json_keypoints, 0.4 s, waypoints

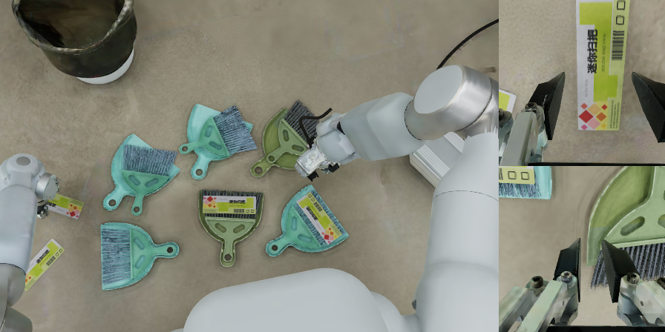R 422 -216 72, 14 6 -99, 90 41 15, 19. L 465 456 34, 5 14 -99, 85 -53 -4, 56. Camera 88 22 1473, 25 -5 -97, -20 -98 0
{"right": {"points": [405.9, -223.1, 190.6, 404.9, -223.7, 69.1, 439.7, -207.6, 74.9]}, "left": {"points": [459.8, 439.4, 152.9, 497.3, 436.0, 32.9, 433.2, 476.0, 35.5]}}

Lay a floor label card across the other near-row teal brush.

{"right": {"points": [406.3, -224.2, 190.4, 405.6, -225.0, 68.9, 439.9, -209.2, 74.6]}, "left": {"points": [461.3, 434.2, 129.3, 498.9, 430.7, 9.2, 434.5, 470.9, 11.9]}}
